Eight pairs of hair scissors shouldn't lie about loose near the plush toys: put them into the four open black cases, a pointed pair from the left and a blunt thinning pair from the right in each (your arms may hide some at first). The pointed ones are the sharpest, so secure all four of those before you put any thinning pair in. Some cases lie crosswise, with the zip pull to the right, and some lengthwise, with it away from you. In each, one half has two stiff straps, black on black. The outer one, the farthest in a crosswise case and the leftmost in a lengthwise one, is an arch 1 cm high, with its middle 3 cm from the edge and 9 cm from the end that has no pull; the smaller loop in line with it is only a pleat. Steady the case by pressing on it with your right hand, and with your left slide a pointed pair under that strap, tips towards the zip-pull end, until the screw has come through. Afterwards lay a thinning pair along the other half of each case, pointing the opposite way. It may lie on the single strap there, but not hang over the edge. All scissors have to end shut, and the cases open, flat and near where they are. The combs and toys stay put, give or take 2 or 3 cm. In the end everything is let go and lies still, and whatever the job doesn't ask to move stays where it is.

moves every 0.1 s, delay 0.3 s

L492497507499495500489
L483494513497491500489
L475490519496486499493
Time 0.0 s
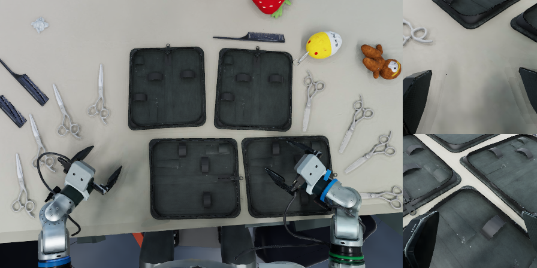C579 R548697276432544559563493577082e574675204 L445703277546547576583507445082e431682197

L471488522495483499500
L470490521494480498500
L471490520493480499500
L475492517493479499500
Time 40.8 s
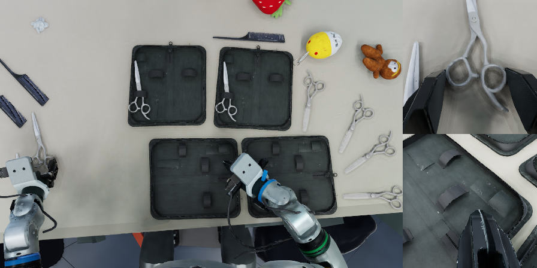C579 R517703273437559551563500577000e570681215 L404709274482569570597500525055e422670200

L515471532510517502490
L516478534511519502490
L514482533511520503490
L515484531510521503490
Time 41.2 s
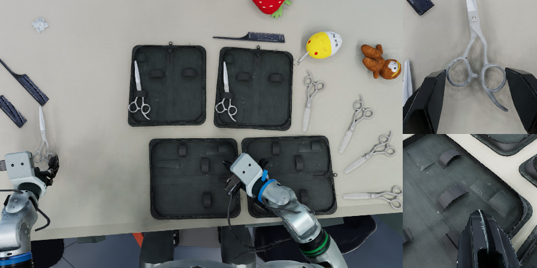C579 R517703273437559551563500577000e570681215 L408701278493569572599498512055e420665202

L516486528509521503490
L516488522507521504490
L516489518506521505490
L516489513505521505490
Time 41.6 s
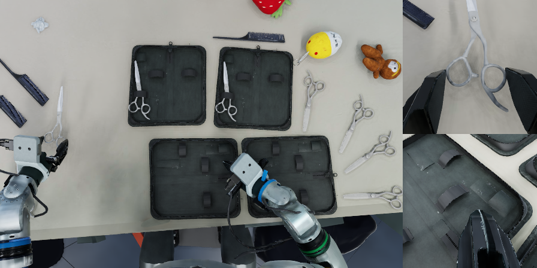C579 R517703273437559551563500577000e570681215 L415698288513562577599497486055e419664209

L516489510504521505490
L516490506503521506490
L515490504503521506490
L515491502503521506490
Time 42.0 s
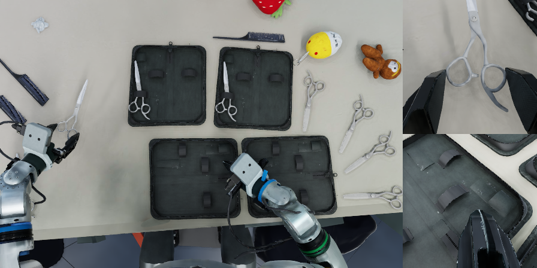C579 R517703273437559551563500577000e570681215 L422697293530560574593498463055e419664215

L515491500503521506490
L515492498502521507490
L516493497501522507490
L515493495501521507490
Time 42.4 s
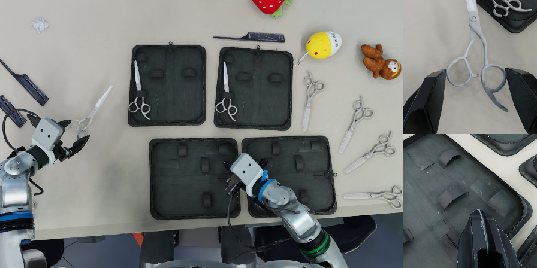C579 R517703273437559551563500577000e570681215 L429696293547562563580500440055e420663220

L515494494501521507490
L515494493500521507490
L516493494501521506490
L516495493500521506490
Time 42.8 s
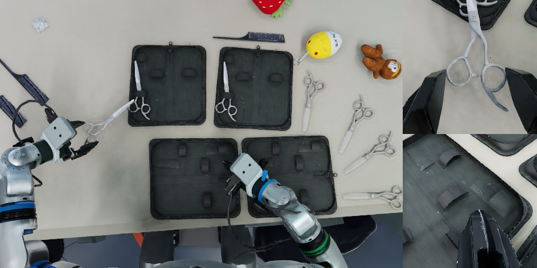C579 R517703273437559551563500577000e570681215 L437697290559567544559502419055e421662225

L516495492500521506490
L516495493501521506490
L516496493501521506490
L510495498502514504490
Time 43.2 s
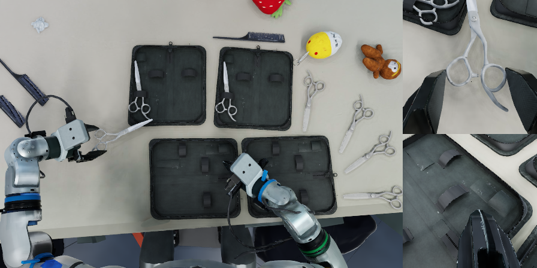C579 R517703273437559551563500577000e570681215 L444697286565572524535500406055e422662229

L508496499502512504490
L507496499502511503490
L510496500503512503490e503491509
L506495502504508502490e501489507
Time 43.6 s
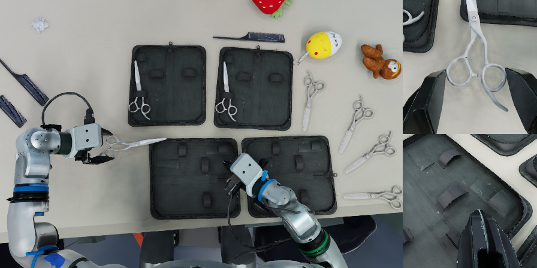C579 R517703273437559551563500577000e570681215 L450698282565576506514497401055e424662233

L503497503504505500490
L503499505504502499490
L502498508505501499490
L503498508505501499490
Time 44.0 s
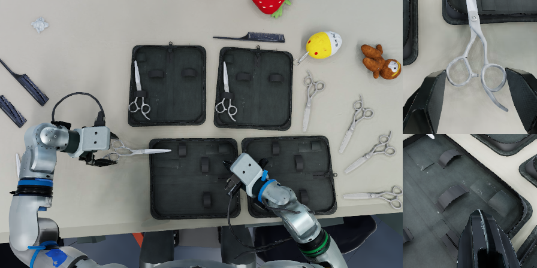C579 R517703273437559551563500577000e570681215 L452698280562579497502495400055e425661235

L502499508505502500490
L500497508505501500490e500492504
L499495509505500500490e499490503
L500492508505499498490
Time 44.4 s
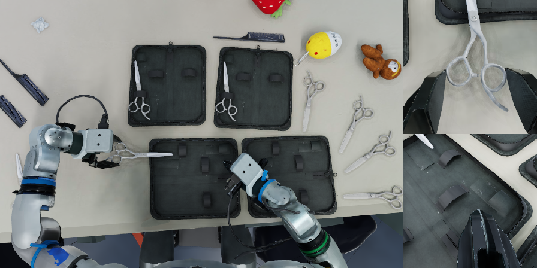C579 R517703273437559551563500577000e570681215 L454701279562578494499493400055e425662236

L501492508505499498490
L500490509506499498490
L500490509505499499490
L501492507504500499490
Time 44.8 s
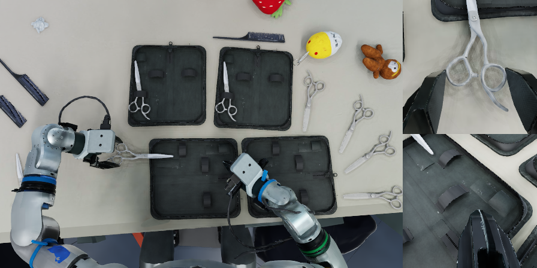C579 R517703273437559551563500577000e570681215 L454703279561579492497493400055e426660237

L500495505503499499490
L499497503
L500498502
hold
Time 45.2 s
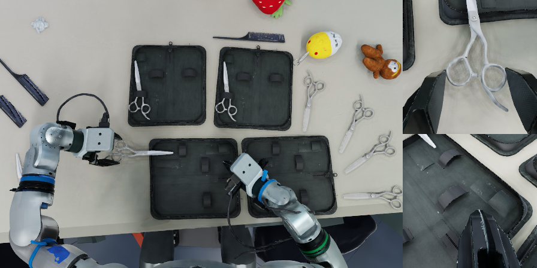C579 R517703273437559551563500577000e570681215 L454701280562579495497496400055e426660237

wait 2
R502507498 L501502501500500502490
R503513495 L503504501
R503516495 L504506502500501504490
R501514497 L505508501499502505490
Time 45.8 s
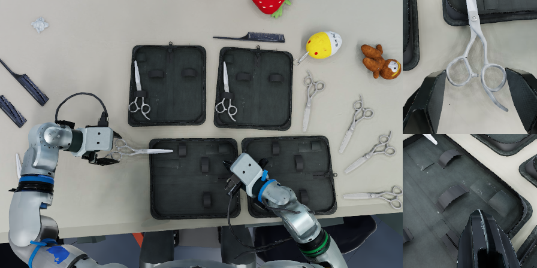C579 R517703273437558551564500577000e570681215 L454700281562578497498498400055e425659237

R501512499 L509507501499501505490
R501511498 L512507500499500504490
R501507498 L516505498
R500505498 L518503498e500494502
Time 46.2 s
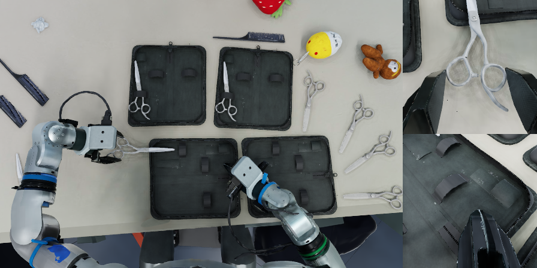C579 R518708272438558552564500577000e571681212 L455701282560580497498498400055e426660238

R501505497 L520503497500499500490e500495501
R501505497 L521506495499498498490
R501505497 L521509494499498496490
R501505497 L520510496500498494490
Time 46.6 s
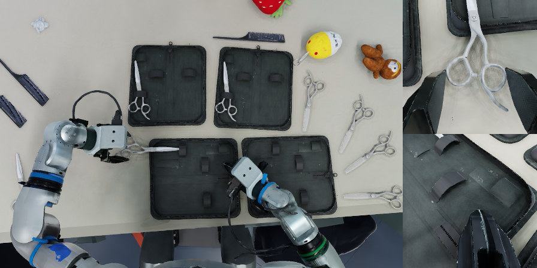C579 R518709272437557553564499577000e570680211 L460702283558582498499498400055e426659238

R501505497 L520511496500498494490
R501505497 L519509496500498494490
R501505497 L518506497500498495490
R501504497 L517505497500498496490
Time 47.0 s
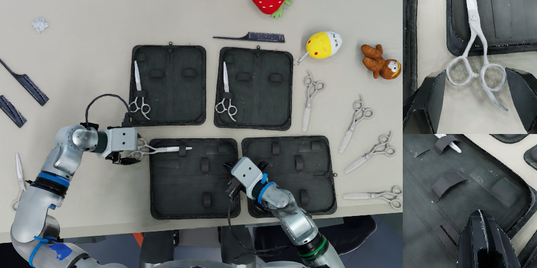C579 R518709272437557553563499577000e570680211 L466705282562579500503499400055e426660238

R501505497 L517503498
R501505497 L518502499501499499490
R501505497e503497501 L519501499501498499490
R501504497e503497501 L519500499
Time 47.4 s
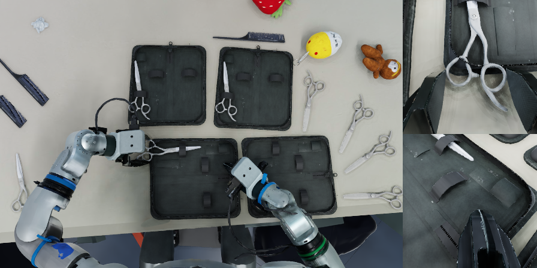C579 R518709272437557553563499577000e570680211 L471707281565576503506499400055e427662237

R501505497 L514500498
R501505497497500499500 L513500498501500500490
R501505497497500499500 L512500499
R501505497497500499500 L513500498501500500490
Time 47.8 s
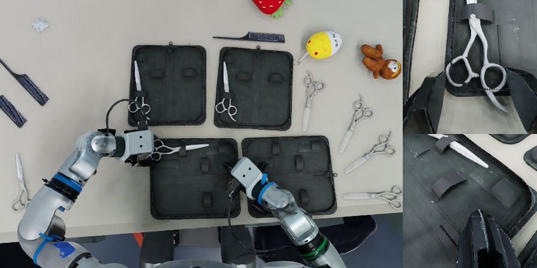C579 R518709272437557553563498577000e571680211 L477707282566575506509500400055e428663238

R501504497 L510500498
R501504497 L509499498
R501504497 L511499498501500500490
R501504497 L512499499
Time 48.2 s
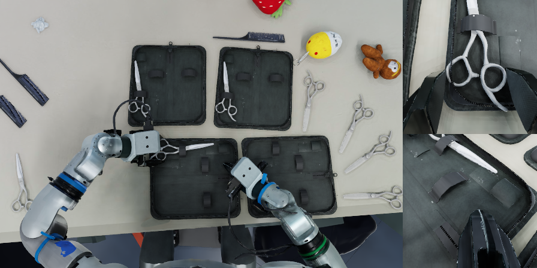C579 R518709272437557553563498577000e571680211 L479707282566575508510501401055e428664239

R501504497 L511500498
R501504497 L508500499
R501504497 L505500498
R501504497 L504499499
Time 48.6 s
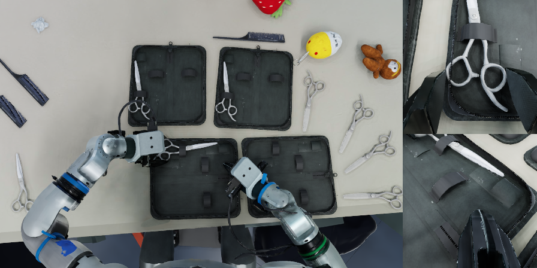C579 R518709272437557553563498577000e571680211 L482707282565575509512502401055e429664239

R501504497 L504499499
R501504497 L503499498
R501504497 L503500498
R501504497 L503500499
R501504497 L502500499
